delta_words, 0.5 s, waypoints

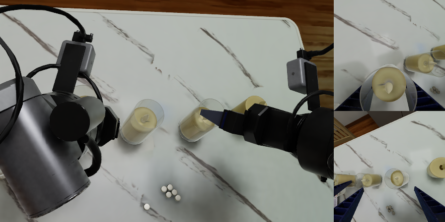R 301 573 226, -37 79 49, 92 39 8, 103. L 85 639 225, 31 83 46, 95 -27 -15, 52. Camera 716, 30 89 35, 95 -32 0

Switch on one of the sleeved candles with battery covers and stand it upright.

R left 9 up 67 away 12 tipnear 18 cw 15 tipleft 20 open 1 L right 12 up 59 away 18 tipnear 3 tipright 33 close 41
